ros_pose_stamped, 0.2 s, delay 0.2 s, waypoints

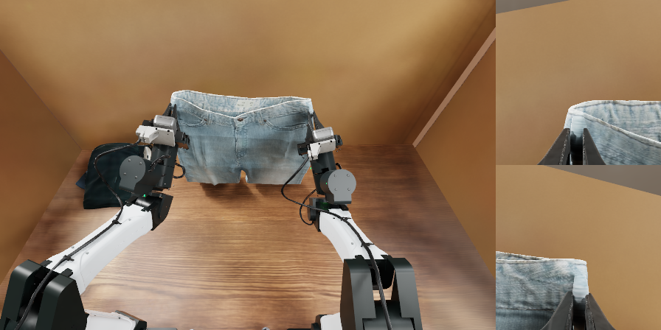R 433 -213 453, 80 18 58, 1 -96 29, 9. L 439 128 477, 86 -14 50, -4 -98 -21, 9. Camera -41 -67 838, 64 2 -77, 1 -100 -3
right_pose: {position: {x: 0.4329, y: -0.2132, z: 0.4531}, orientation: {x: 0.440, y: 0.133, z: 0.886, w: 0.059}}
right_gripper: {position: 0.0087}
left_pose: {position: {x: 0.4389, y: 0.1282, z: 0.4774}, orientation: {x: -0.491, y: 0.101, z: -0.865, w: 0.035}}
left_gripper: {position: 0.0088}

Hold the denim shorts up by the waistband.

right_pose: {position: {x: 0.4231, y: -0.2139, z: 0.4529}, orientation: {x: 0.440, y: 0.130, z: 0.886, w: 0.065}}
right_gripper: {position: 0.0000}
left_pose: {position: {x: 0.4396, y: 0.1302, z: 0.4662}, orientation: {x: -0.504, y: 0.085, z: -0.859, w: 0.036}}
left_gripper: {position: 0.0000}
